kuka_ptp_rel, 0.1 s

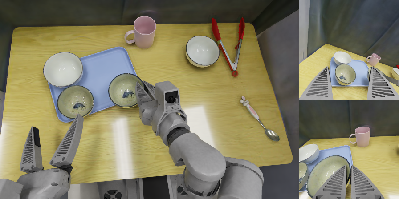R joints -83 1 -26 -140 32 -70 -39, 484 35 89, 75 27 -60, 21 -96 -18, 12. L joints 141 -17 -9 -168 -18 32 -11, 355 255 179, 93 -1 -37, 12 -94 32, 119. Camera 273 63 640, 28 -9 -96, -8 -99 7

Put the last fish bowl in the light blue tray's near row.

R: PTP_REL {A1 1.84, A2 -1.32, A3 -0.54, A4 2.89, A5 2.46, A6 2.41, A7 -0.60}
R: GRIP(0.0)
L: GRIP(119.2)
